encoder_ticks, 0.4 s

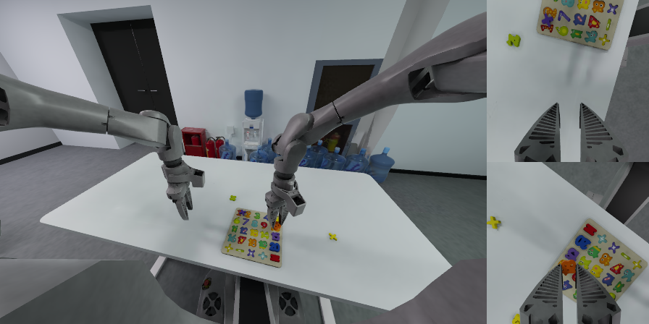R joints 32 -29 -137 -107 -19 37 41, 161 -104 63, 1 0 -100, -38 92 0, 30. L joints -33 58 133 -118 -33 47 -53, 198 264 87, 0 0 -100, -100 0 0, 45. Base. Camera -238 26 581, 87 0 -50, 0 -100 -1
2414,1724,491,833,1831,2469,2510,30,1678,2704,3564,711,1677,2588,1445,45,0,0,2048

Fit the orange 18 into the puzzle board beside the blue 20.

2371,1816,578,854,1593,2620,2371,26,1678,2704,3564,711,1677,2588,1445,45,0,0,2048
